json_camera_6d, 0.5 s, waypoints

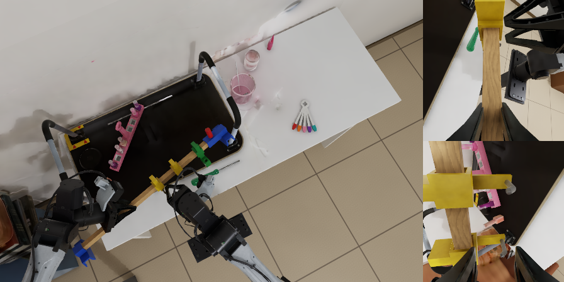R -114 148 1038, -60 -35 72, 43 62 66, 36. L -233 188 1017, 77 -6 64, 57 51 -64, 16. Camera 1249, 0 -26 -97
{"right": {"position": [-0.114, 0.148, 1.038], "rotation": [0.675, -0.705, 0.218, 0.430, 0.616, 0.660], "gripper": 0.036}, "left": {"position": [-0.233, 0.188, 1.017], "rotation": [0.288, -0.857, -0.427, 0.571, 0.512, -0.641], "gripper": 0.016}}

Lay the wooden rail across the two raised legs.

{"right": {"position": [-0.109, 0.124, 1.016], "rotation": [0.745, -0.645, 0.168, 0.332, 0.578, 0.746], "gripper": 0.036}, "left": {"position": [-0.233, 0.188, 1.016], "rotation": [0.288, -0.857, -0.427, 0.571, 0.512, -0.642], "gripper": 0.000}}
